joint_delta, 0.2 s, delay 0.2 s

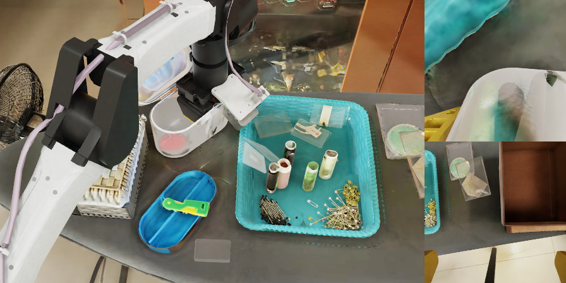R joints -13 77 98 -84 -6 -10, 275 -352 304, 47 1 -88, -1 -100 -1, 94. L joints -22 153 144 -80 0 100, 476 115 16, 3 0 -100, -84 54 -3, 46. Camera -124 -1 709, 60 12 -79, 18 -98 0

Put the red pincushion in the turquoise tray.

R500500500500500500501 L498375391584502498496
